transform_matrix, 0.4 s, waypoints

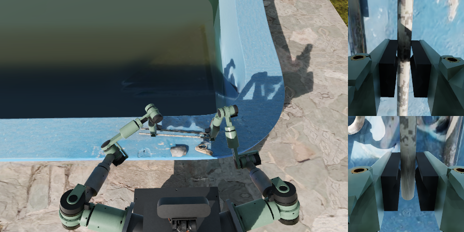R 512 -250 47, 0 0 -100, 100 -9 0, 13. L 548 139 54, 0 -1 -100, -100 9 0, 11. Camera -86 40 1388, 50 -3 -87, -3 -100 1
right matrix: 0.093 0.996 0.004 0.512 0.996 -0.093 -0.001 -0.250 -0.001 0.004 -1.000 0.047; gripper: 0.013
left matrix: -0.092 -0.996 0.000 0.548 -0.996 0.092 -0.008 0.139 0.008 -0.001 -1.000 0.054; gripper: 0.011

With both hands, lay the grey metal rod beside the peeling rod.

right matrix: 0.098 0.995 0.002 0.512 0.995 -0.098 -0.002 -0.251 -0.002 0.002 -1.000 0.042; gripper: 0.000
left matrix: -0.098 -0.995 -0.001 0.551 -0.995 0.098 -0.007 0.138 0.007 0.000 -1.000 0.049; gripper: 0.000
